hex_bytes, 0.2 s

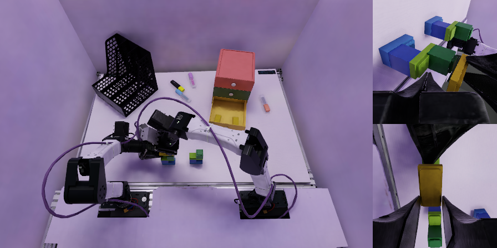R -96 817 362, -41 91 2, 3 0 100, 30. L -141 866 366, 87 46 16, 45 -89 10, 0. Camera 952, -2 86 52, 100 2 0

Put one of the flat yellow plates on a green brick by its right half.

7EF8038378147D37FCCB8800800800800800800FFF
